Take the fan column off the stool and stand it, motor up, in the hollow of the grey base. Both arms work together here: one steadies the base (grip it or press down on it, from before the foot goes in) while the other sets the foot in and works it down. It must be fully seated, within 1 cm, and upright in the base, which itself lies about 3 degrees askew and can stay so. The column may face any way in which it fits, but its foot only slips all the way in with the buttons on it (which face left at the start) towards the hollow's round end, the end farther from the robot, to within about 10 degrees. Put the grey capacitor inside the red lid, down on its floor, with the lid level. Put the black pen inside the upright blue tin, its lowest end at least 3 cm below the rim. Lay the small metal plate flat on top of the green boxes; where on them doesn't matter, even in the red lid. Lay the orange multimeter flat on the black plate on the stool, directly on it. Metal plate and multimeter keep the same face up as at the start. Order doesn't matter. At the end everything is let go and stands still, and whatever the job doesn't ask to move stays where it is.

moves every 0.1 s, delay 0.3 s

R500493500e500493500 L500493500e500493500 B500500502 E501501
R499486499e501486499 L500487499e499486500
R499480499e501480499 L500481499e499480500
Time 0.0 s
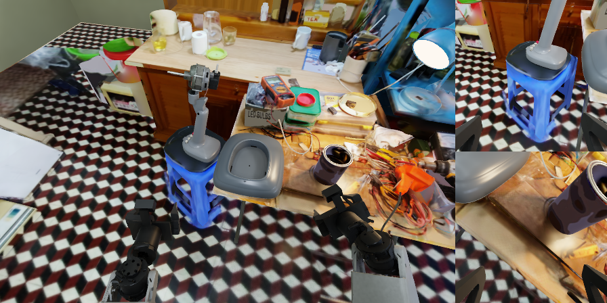C551 R575654327498562578587462532089e559647181 L450652326500535594600502499089e456642167 E500551

R499478499e500478499 L500479500e499478500
R499477499e501478499 L500478500e500478500
R499477500e501478499 L500479500e500478500
R499477500e501478500 L500479500e500478500
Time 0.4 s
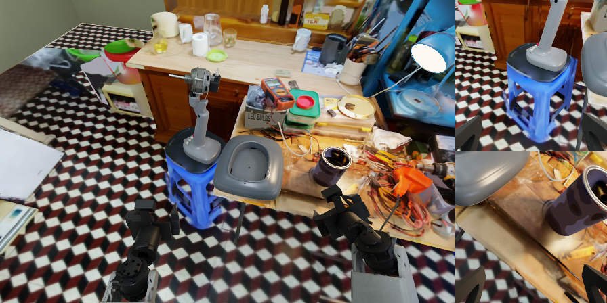C551 R574657326498562578587462532089e557650180 L449655325500535594600502499089e455645166 E500551

R499477499e500477499 L500478500e499478500
R500478499e500477499 L500478499e499478500
R500477499e501478499 L499478500e499478500
R499477500e501478499 L500479500e500478500
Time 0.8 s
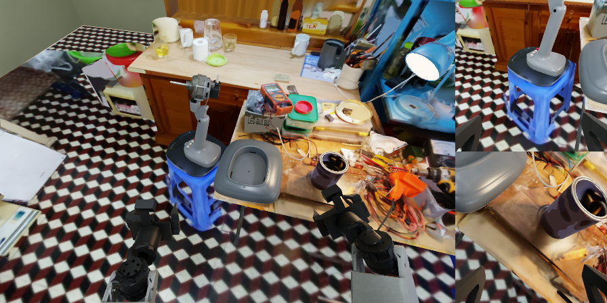C551 R578654324498562578587462533089e561646177 L453651323500535594600502500089e459641163 E500551

R499477500e500477499 L500479499e500477500
R499477499e500477499 L500478500e499477500
R499477499e501478499 L500478500e499478500
R499478499e501478499 L500478499e500478500
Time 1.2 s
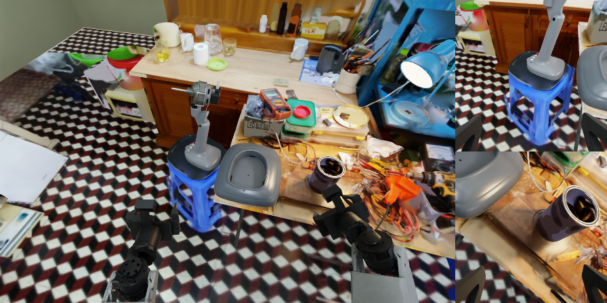C550 R578654330497562578587462533089e562647184 L453652328499535594600502500089e460642169 E500551

R499477500e500478499 L500478499e500478500
R499477500e501478499 L500479500e499478500
R499477500e501477499 L500478500e499478500
R500477499e500477499 L500478500e499478500
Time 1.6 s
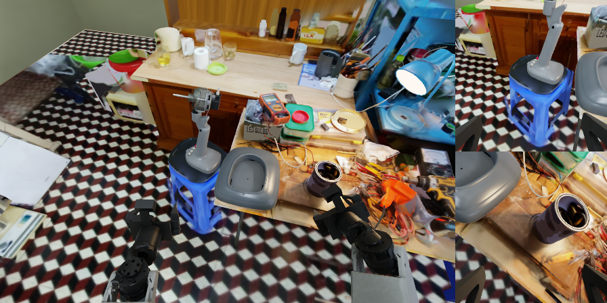C552 R575660323499562578587462531089e556652176 L450657323501535594600502498089e453647164 E500551

R500478499e500477499 L500479499e500478500
R499478499e501478499 L499479499e500478500
R499478499e501478499 L500479500e500478500
R499477499e500477499 L500479500e499478500
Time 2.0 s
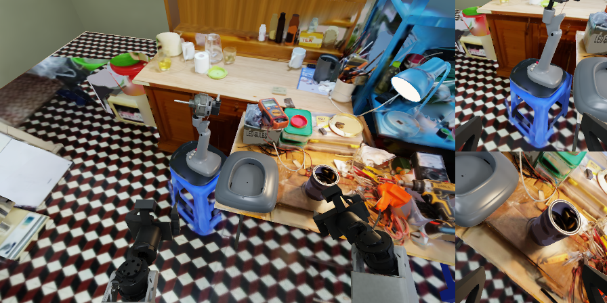C551 R576654327497562578586462533089e560646180 L451651325499535594600502500089e458641166 E500551

R499477499e500477499 L500478499e499477500
R499477500e501477499 L500478499e499477500
R499477500e501478500 L500479500e500478500
R499481500e500482499 L500483500e500482500
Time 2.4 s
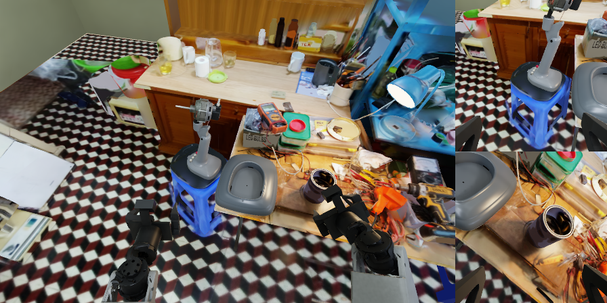C551 R570657323498562578587462532089e552649176 L445654322501535594600502499089e450644163 E500551

R500488499e500489499 L500489500e499489500
R500495499e501493499 L500496500e499494500
R499498500e501495499 Le500495500
Re500495499 Le500495500
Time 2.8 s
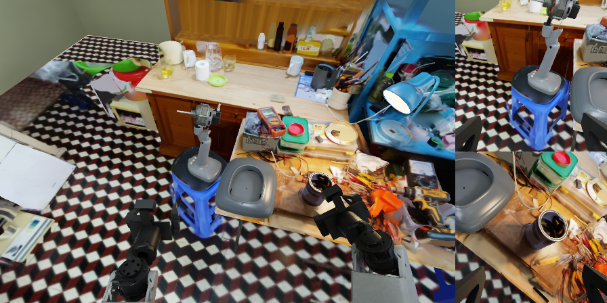C551 R577651326498562578587462532089e560645179 L452649325500534594600502499089e458640166 E500551

Re500495499 Le500495499
R500498500
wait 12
R507501497499497501500 L502507495501500501500
R514504494498495502500 L504515490503500502500
R526507490497492503500 L506529482503501504500
R530510487495489504500 L508540476503501504500
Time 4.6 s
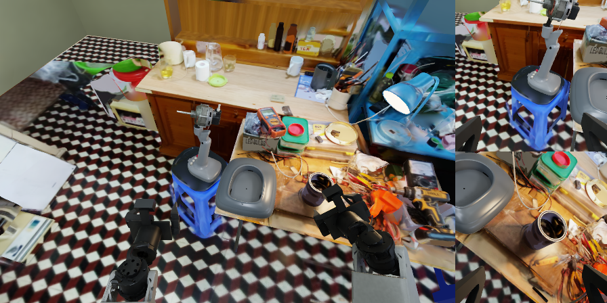C551 R577651325497562578587463533089e562645179 L452649325500534594600502499089e458639165 E500551

R538513484494487505500 L510547471504501505500
R541515482494485505500 L511550469505501506500
R544516482494485505500 L512553467505502506500
R543516481493484505500 L511553468505502506500
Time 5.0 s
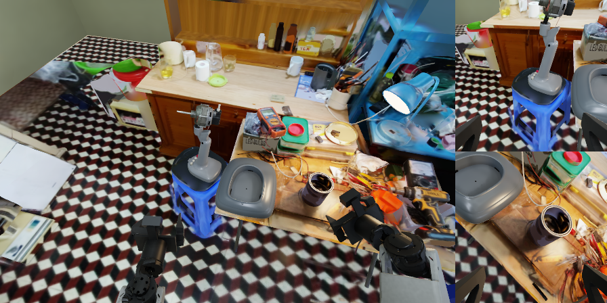C551 R587654322483565574584470546089e572645179 L455659319499527596600507499089e458636159 E500551

R544515482493484505500e554487502 L510550469505501506500
R545515482493485505500 L511548471505501505500
R544515483493486505500 L509540475504501504500e498498499
R541514484494486505500 L508534479503501503500e497500501
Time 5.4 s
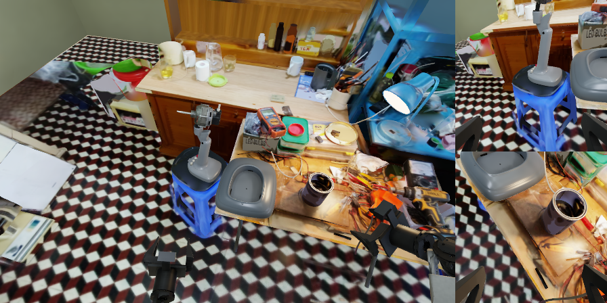C551 R603660315460568562573483566089e592642179 L460679307500518598599516497089e459632152 E500551

R535511487495488504500 L506522486503501503500
R530508490496491504500 L503515491502501502500
R521503495498494503500 L501506497
R515501497499496502500e527485500
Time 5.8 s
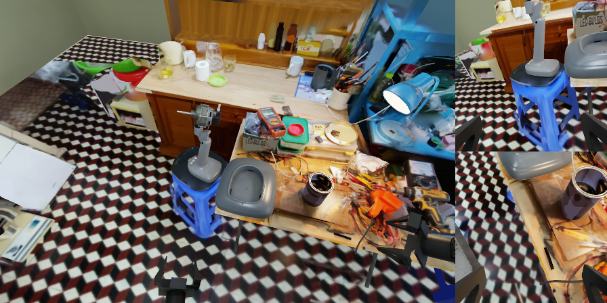C551 R619667306443569545559495581089e609638181 L464695298500512599598521497089e460631151 E500551

R507500498e521487497 L500498500
R505499498 L500498500
R502500498
R499501498
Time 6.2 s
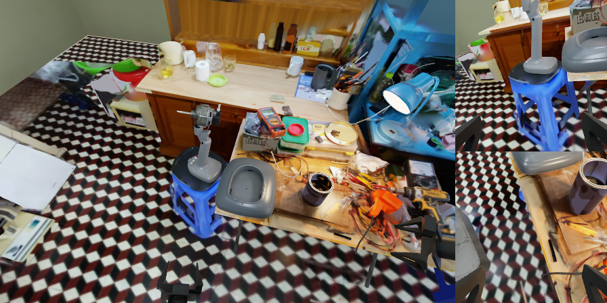C551 R626668305436567538552500586089e617635184 L465698296501511599597522497089e460632151 E500551

hold
hold
hold
hold
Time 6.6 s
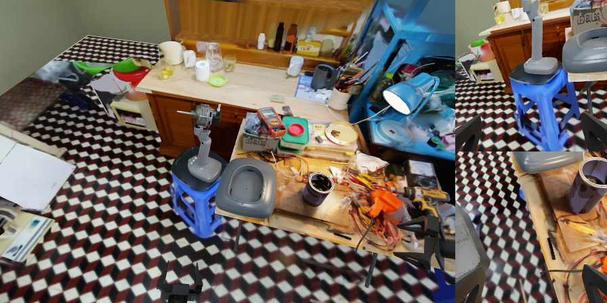C551 R627668305437567538551500586089e620633184 L465698296501511599597522497089e459632152 E500551

B504503497
B507506494
B511510491
B514512491
B515513490
B516513489
B516513489
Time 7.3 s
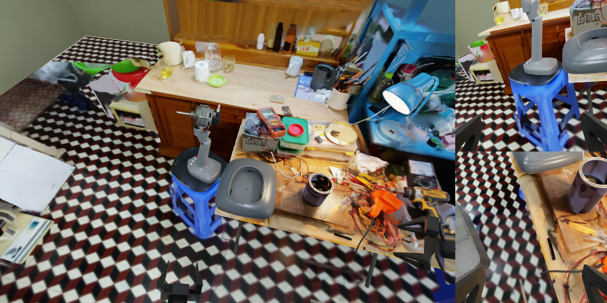C552 R624672297437567539553500585089e615637176 L462702292502511599597522495089e454636147 E500551

B516513490
B516514490
B515514490
B515514489
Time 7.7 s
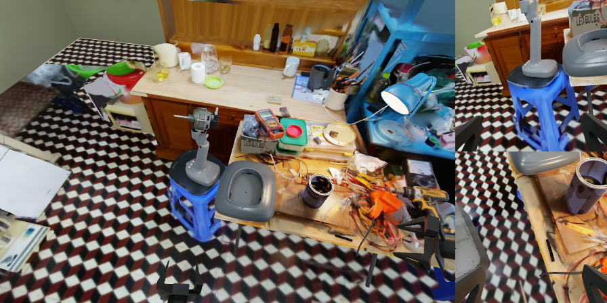C551 R630669304437567538552500586089e623634182 L468699296501511599597522497089e462633151 E500551

B515513489
B516513489
B516513489
B516513490
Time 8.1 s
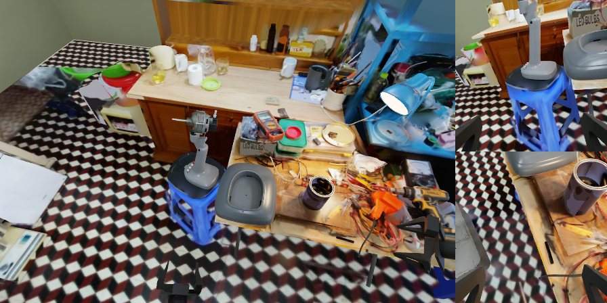C552 R624673301437567538552500585089e617638180 L462703295502511599597522496089e456637150 E500551

B516513490
B515513490
B515513490
B515514489
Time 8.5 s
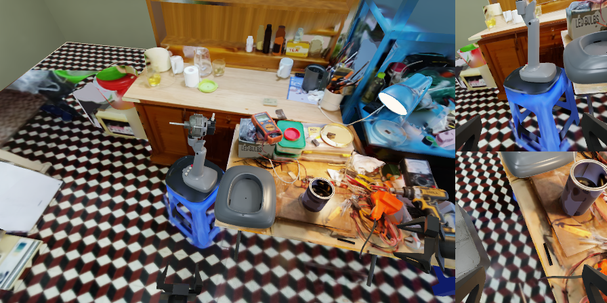C551 R627671307436567538551500586089e621636185 L465701298500511599597522497089e460635153 E500551

B516514489
B516514489
B516514490
B516513490
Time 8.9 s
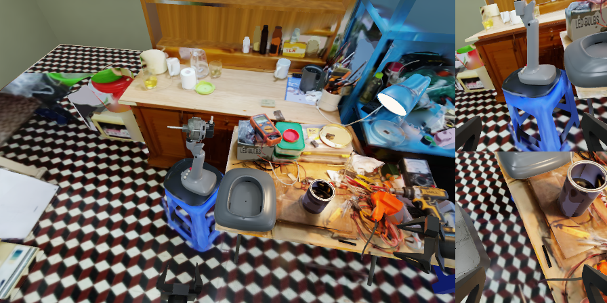C551 R626672306437567538552500586089e619637185 L464702299501511599597522497089e458636154 E500551

B515513490
B515513490
B515513489
B516513489
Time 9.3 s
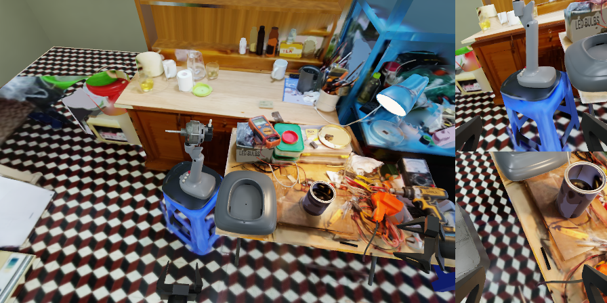C551 R625670305437567538551500586089e618635184 L463700297501511599597522497089e457634152 E500551

B516514489
B516514490
B516514490
B515514490
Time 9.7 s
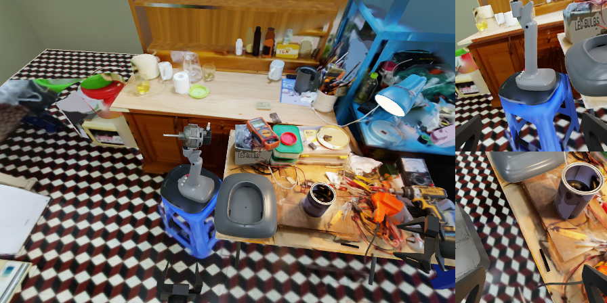C551 R629675303437567538552500585089e622640182 L467705297501511599597522496089e461639152 E500551

B515513490
B515513490
B515513489
B516513489
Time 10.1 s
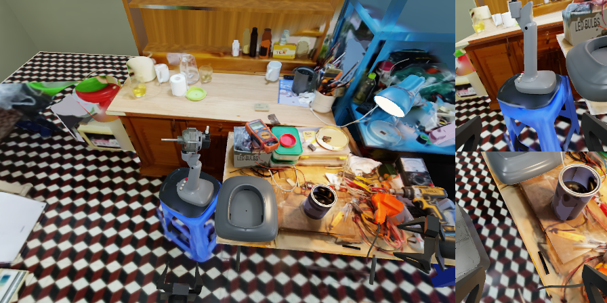C551 R627670302437567538552500586089e620635181 L465700295501511599597522496089e459634150 E500551

B516514489
B516514490
B515514490
B515514490
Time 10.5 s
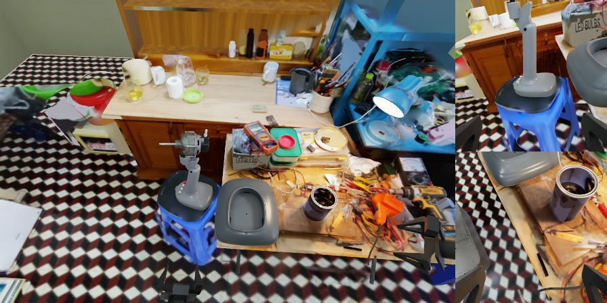C551 R623673305436567538551500586089e617638184 L462702296500511599597522497089e457637151 E500551

B515513489
B515513489
B516513489
B516514489
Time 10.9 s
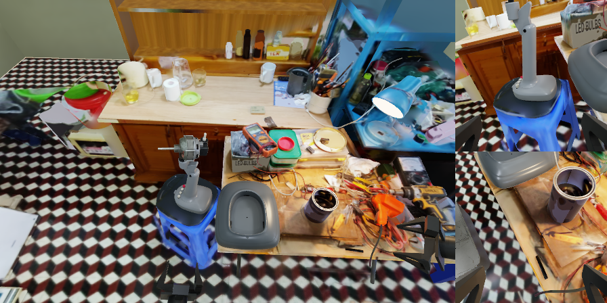C551 R622672305437567538551500586089e615637183 L460701297501511599597522497089e454636152 E500551

B516514490
B515514490
B515514490
B515513490
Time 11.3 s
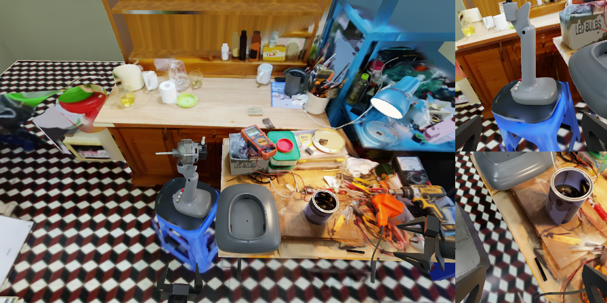C552 R624673301437567538552500586089e617638180 L462702294501511599597522496089e456637149 E500551

B515513490
B515513489
B515514489
B515514489
